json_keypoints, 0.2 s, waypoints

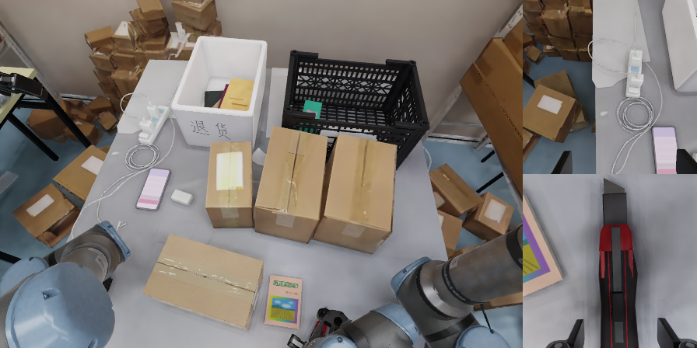R -42 -176 32, 0 0 -100, -38 -92 0, 65. L 378 557 426, 47 0 -88, 0 -100 0, 88. Camera -42 -47 902, 51 7 -86, 14 -99 0
{"right": {"points": [-42.8, -175.8, 151.6, -26.0, -137.1, 31.5, -58.5, -215.7, 31.7]}, "left": {"points": [321.1, 556.7, 531.6, 377.9, 503.0, 425.9, 377.4, 610.6, 425.7]}}

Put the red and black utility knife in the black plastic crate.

{"right": {"points": [-42.6, -175.8, 146.7, -26.0, -136.8, 26.5, -58.6, -215.9, 26.8]}}
